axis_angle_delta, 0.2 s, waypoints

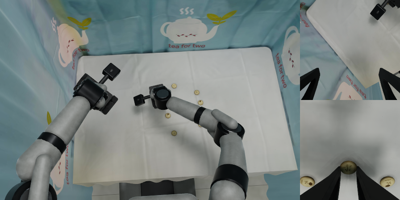R 478 -19 15, 0 -1 -100, 98 19 0, 23. L 399 196 351, 29 2 -96, -63 -75 -20, 89. Camera 55 21 1258, 33 0 -94, -5 -100 -2

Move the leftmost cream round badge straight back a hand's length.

right gripper: 4.0
left position: 0.0 0.0 0.0
